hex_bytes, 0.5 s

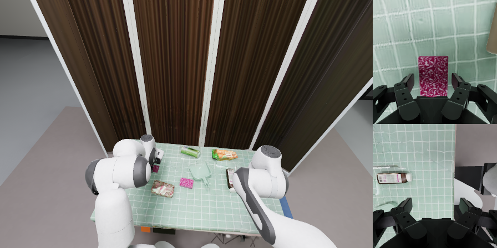R 324 832 352, 1 100 -2, -8 -2 -100, 85. L -207 1115 642, 0 100 0, -19 0 -98, 66. Camera 1142, 2 72 70, 100 -3 0

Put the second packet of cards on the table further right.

800800800800800800001AF78BE63F80080080038B
